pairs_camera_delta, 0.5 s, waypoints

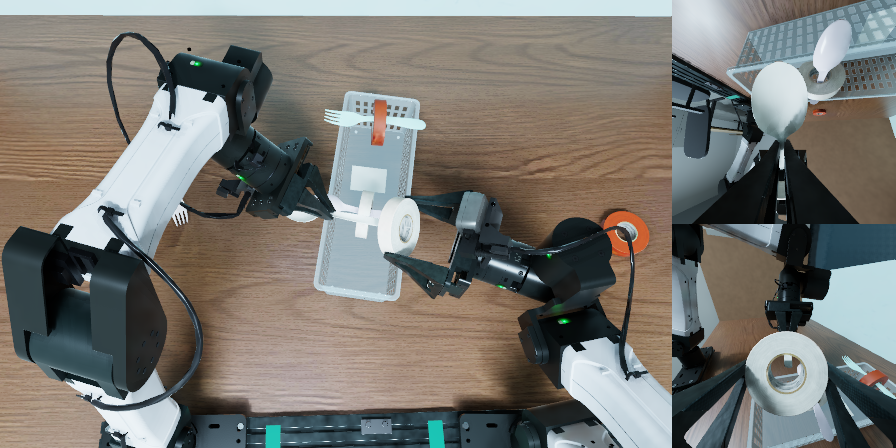R 82 6 595, -93 -32 16, 36 -87 33, 73. L -14 -17 648, 69 49 54, 36 -87 34, 6. Camera 792, 0 -34 -94

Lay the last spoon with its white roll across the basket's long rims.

R: position x=-7 y=-2 z=+7 rotation rx=-0.1 ry=-0.2 rz=+0.0 grip=-23 | L: rotation rx=-0.1 ry=-0.1 rz=+0.0 grip=-6
